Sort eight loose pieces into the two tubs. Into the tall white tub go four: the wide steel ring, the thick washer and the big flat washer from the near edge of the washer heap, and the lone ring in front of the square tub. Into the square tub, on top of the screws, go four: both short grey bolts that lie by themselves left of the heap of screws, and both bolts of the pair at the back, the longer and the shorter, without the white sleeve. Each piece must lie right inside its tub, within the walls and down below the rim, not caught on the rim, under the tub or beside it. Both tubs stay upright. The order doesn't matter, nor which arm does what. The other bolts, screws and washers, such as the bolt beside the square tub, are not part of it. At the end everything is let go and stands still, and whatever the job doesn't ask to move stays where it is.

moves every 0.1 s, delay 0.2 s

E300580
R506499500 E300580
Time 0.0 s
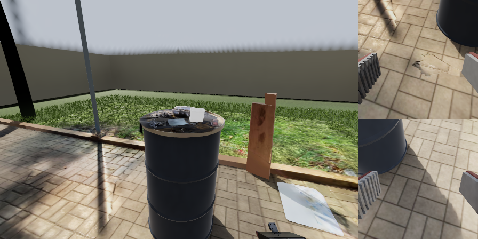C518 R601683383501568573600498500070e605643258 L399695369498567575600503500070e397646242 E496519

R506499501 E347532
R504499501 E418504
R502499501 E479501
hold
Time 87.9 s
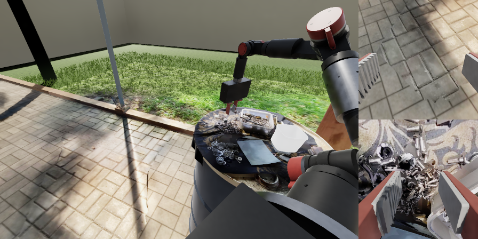C534 R562606419502600502585497552033e594517357 L339731268451567556577503564070e421642186 E460533

R460510494499468500500e477505508
R462511492498470500500e479506507
R466511492498473500500e480506506
R471510492499477500500e483505505
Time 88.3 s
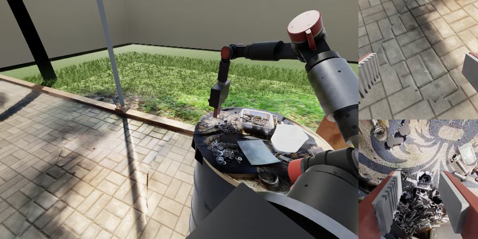C534 R544610417501600502549498587033e584519361 L339731268451567556577503564070e421642186 E460533

R476508492499481500500e487504504
R483506494499486501500e490503503
R490504497500492501500e495502501
R496501499500497500500e498501501
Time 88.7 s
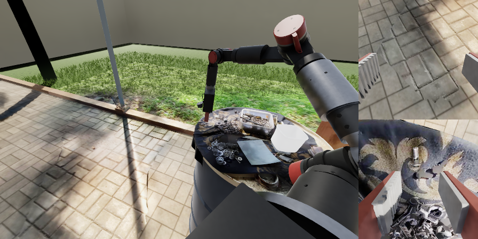C534 R533613414500600500518500598033e577521363 L339731268451567556577503564070e421642186 E460533

hold
hold
hold
hold
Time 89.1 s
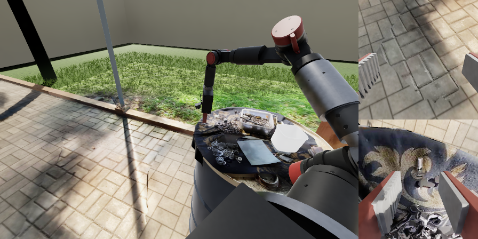C534 R531614414499600500514500599033e576522363 L339731268451567556577503564070e421642186 E460533

R501505500
R501509500
R502510500
R502510500
R501510500
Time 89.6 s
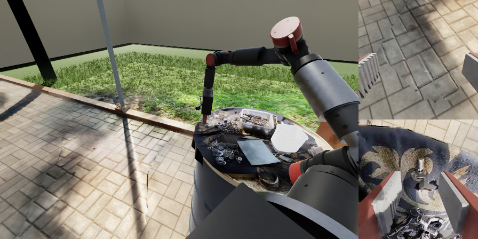C534 R531616414500600500513500599033e576522364 L339731268451567556577503564070e421642186 E460533

R500510500
R500510500
R500510500
R500506500500501499467
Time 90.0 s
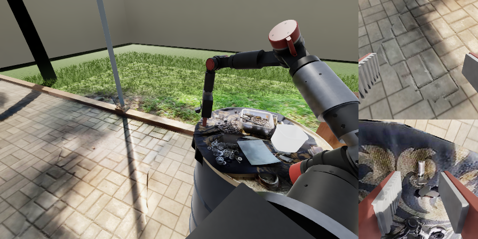C534 R531620414500600500513500599033e576524364 L339731268451567556577503564070e421642186 E460533

R500501500500501499467
R500500500500500500477
R500500500500500500488
R500500500500500500488
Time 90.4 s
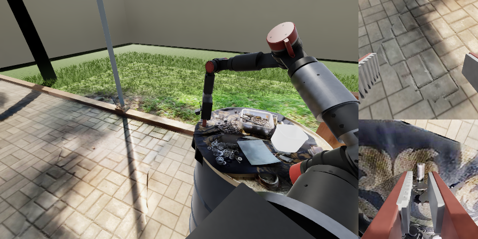C534 R531622414500600500514500599013e576525365 L339731268451567556577503564070e421642186 E460533

R500500500500499500488
R500493500
R500486500
R505473500
R510462500
R506477501
